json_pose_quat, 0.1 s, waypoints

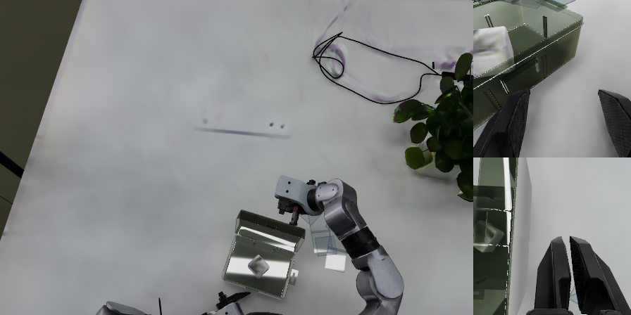R 360 -37 152, 9 57 -81, 98 -17 -2, 5. L 143 6 27, 51 -78 -38, -84 -55 0, 55. Camera 60 55 1057, 42 3 -91, 9 -100 2
{"right": {"position": [0.360, -0.037, 0.152], "rotation": [0.201, -0.732, -0.610, -0.228], "gripper": 0.005}, "left": {"position": [0.143, 0.006, 0.027], "rotation": [0.265, 0.730, -0.395, 0.491], "gripper": 0.055}}

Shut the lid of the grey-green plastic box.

{"right": {"position": [0.345, -0.031, 0.152], "rotation": [0.202, -0.732, -0.610, -0.227], "gripper": 0.004}, "left": {"position": [0.144, 0.006, 0.027], "rotation": [0.264, 0.729, -0.395, 0.492], "gripper": 0.057}}
